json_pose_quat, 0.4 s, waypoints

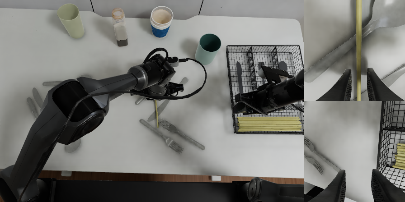R 234 -275 121, -2 42 -91, -1 -91 -42, 28. L 306 -27 22, 3 1 -100, 11 -99 -1, 16. Camera -1 -1 845, 33 -1 -94, 1 -100 2
{"right": {"position": [0.234, -0.275, 0.121], "rotation": [0.217, -0.976, 0.002, 0.009], "gripper": 0.028}, "left": {"position": [0.306, -0.027, 0.022], "rotation": [0.005, -0.998, -0.054, -0.016], "gripper": 0.016}}

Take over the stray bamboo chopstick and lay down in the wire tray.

{"right": {"rotation": [0.217, -0.976, 0.003, 0.009]}, "left": {"position": [0.306, -0.026, 0.015], "rotation": [0.000, -0.998, -0.051, -0.022], "gripper": 0.017}}
